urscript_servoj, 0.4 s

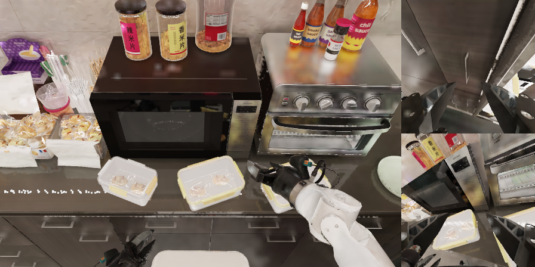R joints -87 -35 91 -132 105 37 -37, 470 -169 197, 81 42 -41, 23 -87 -43, 76. L joints 83 -24 -19 -100 -148 -7 -39, 359 163 -93, 81 -54 -22, 26 0 97, 50. Camera 0 3 854, 66 1 -75, 2 -100 1
servoj([-1.5161, -0.6128, 1.5941, -2.3115, 1.8349, 0.6515, -0.6408]) # right
rq_move(0) # right
servoj([1.4528, -0.4161, -0.3374, -1.7421, -2.5881, -0.1177, -0.6767]) # left
rq_move(86) # left

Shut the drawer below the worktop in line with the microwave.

rq_move(2) # right
servoj([1.4888, -0.3637, -0.3276, -1.7993, -2.5885, -0.1447, -0.7144]) # left
rq_move(0) # left
